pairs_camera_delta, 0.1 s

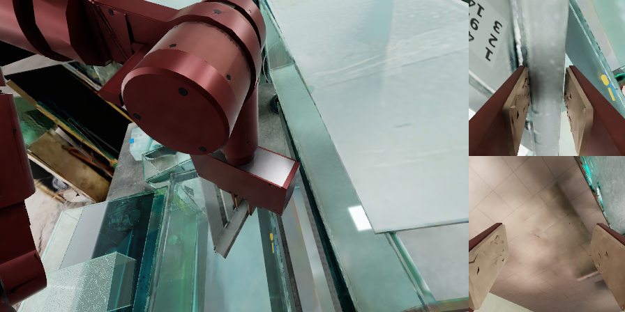R 387 185 -34, 46 62 63, 48 -78 40, 54. L 20 83 391, 9 61 79, 86 36 -37, 20. Base. Head 34 54. Camera 678, -26 -62 -74

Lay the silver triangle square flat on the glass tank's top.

R: position x=+0 y=+0 z=+0 rotation rx=-0.1 ry=+0.0 rz=-0.1 grip=-1 | L: position x=-1 y=+23 z=-8 rotation rx=-0.9 ry=-3.4 rz=-2.0 grip=-20 | base forward=+0 left=+0 turn_left=+0.0 | head pan=-0.1 tilt=+0.0
